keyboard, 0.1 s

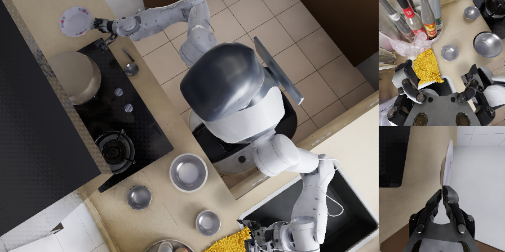R -489 1290 779, -91 31 26, -30 -95 8, 2. L 195 1142 -212, -78 61 -14, -17 0 99, 121. Camera 1574, 0 98 20, 100 0 0

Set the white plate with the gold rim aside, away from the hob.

R> d1 f6 w1 x2
